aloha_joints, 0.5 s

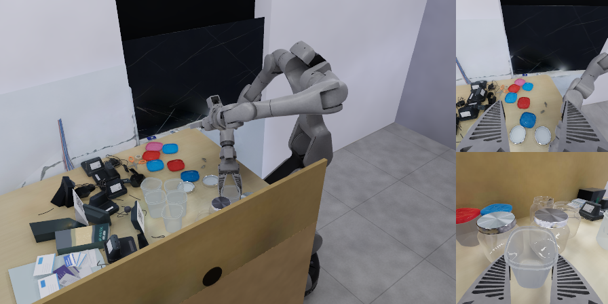R joints -62 -40 -45 -117 21 -29 26, 393 143 75, 25 84 -49, 96 -29 0, 84. L joints -70 62 148 -113 -82 5 -46, 466 17 402, 6 -83 -55, -100 -7 0, 118. Camera 897 1481 1294, -28 -77 -56, -94 34 0
[-1.219, 1.081, 2.584, -1.967, -1.424, 0.079, -0.794, 0.98, -1.083, -0.700, -0.791, -2.049, 0.363, -0.502, 0.451, 0.70]

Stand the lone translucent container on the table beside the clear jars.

[-1.219, 1.081, 2.584, -1.967, -1.424, 0.079, -0.794, 0.99, -1.084, -0.699, -0.797, -2.046, 0.361, -0.501, 0.451, 0.66]
